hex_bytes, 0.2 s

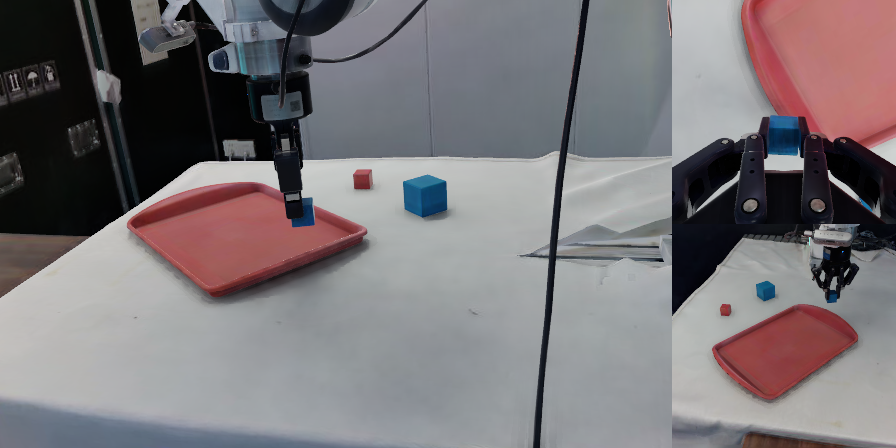R -81 282 768, 0 100 0, -9 0 100, 29. Camera 382, -4 38 93, 100 10 0

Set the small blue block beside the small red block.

765A8580580780B8B8FFB
